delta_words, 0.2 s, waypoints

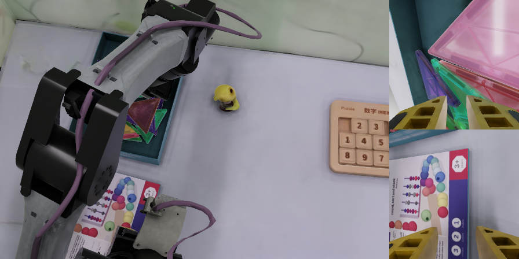R -82 758 108, -16 82 55, 92 32 -22, 33. L -125 788 393, -57 80 18, 77 60 -20, 17. Camera 817, 0 94 35, 100 0 0

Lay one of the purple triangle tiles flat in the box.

R right 0 tipaway 0 open 1 L left 5 up 2 near 1 ccw 1 tipright 1 close 1
